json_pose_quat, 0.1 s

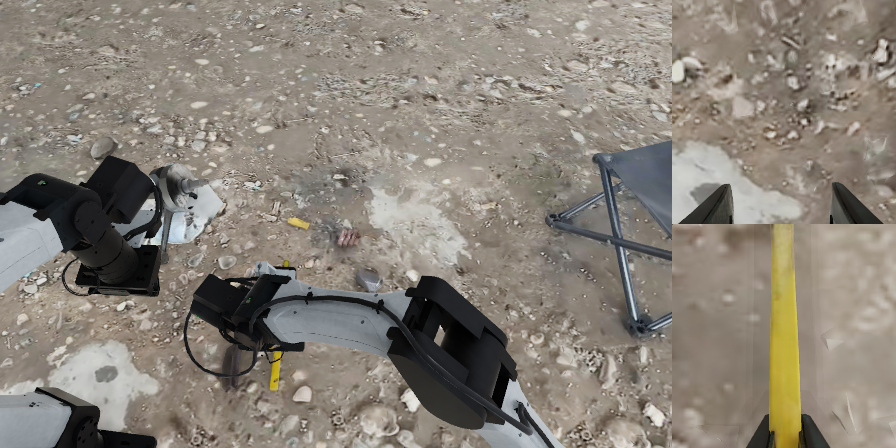R 226 88 19, 44 2 -90, 8 -100 1, 11. L 213 292 139, 16 1 -99, 6 -100 0, 41. Camera -132 -50 787, 61 7 -79, 11 -99 0
{"right": {"position": [0.226, 0.088, 0.019], "rotation": [0.003, -0.973, -0.038, -0.226], "gripper": 0.011}, "left": {"position": [0.213, 0.292, 0.139], "rotation": [0.005, -0.996, -0.029, -0.080], "gripper": 0.041}}

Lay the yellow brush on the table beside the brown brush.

{"right": {"position": [0.223, 0.090, 0.018], "rotation": [0.001, -0.971, -0.035, -0.236], "gripper": 0.000}, "left": {"rotation": [0.004, -0.996, -0.029, -0.080], "gripper": 0.042}}
